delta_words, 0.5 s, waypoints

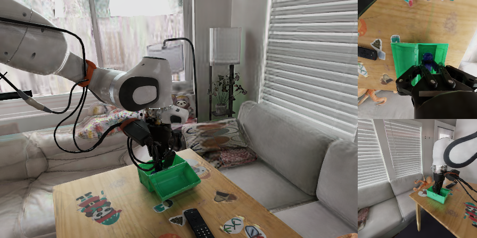R -68 426 671, -1 100 0, -57 -1 82, 32. Camera 467, -1 36 93, 100 3 0

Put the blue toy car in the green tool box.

R right 4 down 3 away 5 tipaway 0 close 32
